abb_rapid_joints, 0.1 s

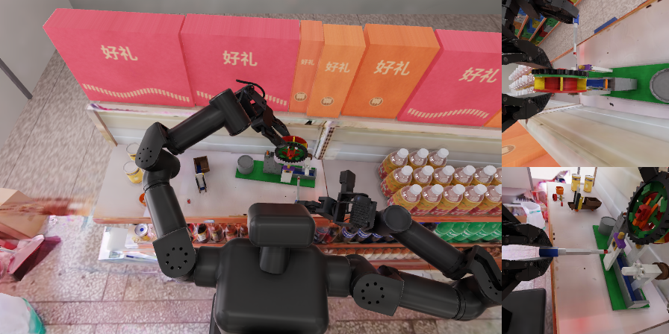R joints -132 -101 129 -154 -161 22 -46, 274 -102 122, 30 62 -72, -2 -76 -65, 18. L joints -100 29 -68 -93 -134 -61 65, 481 -38 244, -5 -67 -75, 100 -7 0, 42. Camera -167 46 1088, 53 3 -85, 8 -100 1
T_ROB_R: MoveAbsJ [-131.7,-101.1,129.1,-154.4,-161.1,22.0,-45.8], vmax, fine, tool0;
T_ROB_R: g_MoveTo 17.9;
T_ROB_L: MoveAbsJ [-99.6,29.4,-67.7,-92.7,-133.5,-60.8,64.7], vmax, fine, tool0;
T_ROB_L: g_MoveTo 41.7;

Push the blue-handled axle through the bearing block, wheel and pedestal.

T_ROB_R: MoveAbsJ [-126.0,-91.2,129.9,-154.9,-158.5,10.8,-38.1], vmax, fine, tool0;
T_ROB_R: g_MoveTo 4.3;
T_ROB_L: g_MoveTo 30.7;
